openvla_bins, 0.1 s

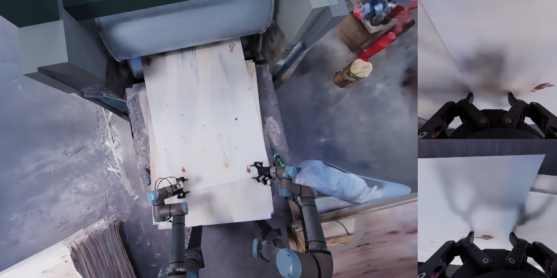R 329 253 1257, -65 15 75, 16 99 -5, 88. L -158 355 1245, 64 -2 77, -9 -100 5, 88. Camera 1390, 0 -10 -99

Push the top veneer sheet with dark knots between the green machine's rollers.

127 125 128 128 128 128 255 128 125 128 128 128 128 255
